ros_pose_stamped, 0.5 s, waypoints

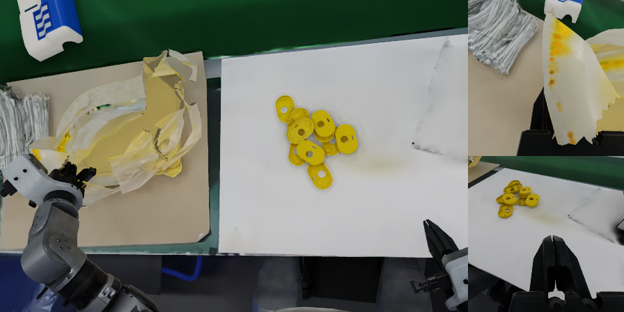R 156 -130 80, 84 39 -38, 42 -91 0, 0. L 244 468 119, 67 44 -60, 61 -79 11, 5. Camera 152 -11 711, 16 27 -95, 5 -96 -26
right_pose: {position: {x: 0.1562, y: -0.1302, z: 0.0796}, orientation: {x: -0.811, y: -0.180, z: -0.543, w: 0.118}}
right_gripper: {position: 0.0000}
left_pose: {position: {x: 0.2439, y: 0.4678, z: 0.1188}, orientation: {x: -0.838, y: -0.311, z: -0.438, w: 0.098}}
left_gripper: {position: 0.0049}

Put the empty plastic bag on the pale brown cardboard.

right_pose: {position: {x: 0.1563, y: -0.1299, z: 0.0797}, orientation: {x: -0.811, y: -0.181, z: -0.543, w: 0.118}}
left_pose: {position: {x: 0.2466, y: 0.4718, z: 0.1195}, orientation: {x: -0.843, y: -0.308, z: -0.432, w: 0.086}}
left_gripper: {position: 0.0000}
